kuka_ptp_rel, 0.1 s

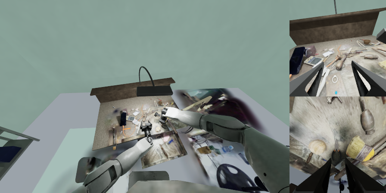R joints -56 -28 99 60 -43 -50 24, 593 -152 77, 1 1 -100, 85 -52 0, 36. L joints 15 16 -63 -64 27 -22 -57, 574 46 117, 98 16 -12, 14 -98 -11, 75. Torso joints -114. Base. Camera 158 58 955, 69 -1 -72, -1 -100 0

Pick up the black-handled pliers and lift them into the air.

R: PTP_REL {A1 1.08, A2 0.09, A3 -1.92, A4 -0.43, A5 1.58, A6 0.00, A7 0.43}
L: PTP_REL {A1 -0.34, A2 -0.19, A3 -0.39, A4 0.29, A5 -0.26, A6 -0.34, A7 0.00}
L: GRIP(75.8)
